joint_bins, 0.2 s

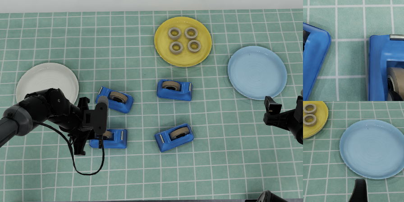R joints -31 52 -26 47 33 -65, 246 -343 184, 78 -1 -63, -1 -100 0, 72. L joints -23 89 -43 -35 43 94, 215 116 59, 0 -41 -91, -100 4 -2, 12. Camera -1 0 858, 35 -3 -93, -3 -100 3

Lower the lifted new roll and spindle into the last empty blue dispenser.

128 128 128 128 128 128 184 129 128 127 127 130 130 64
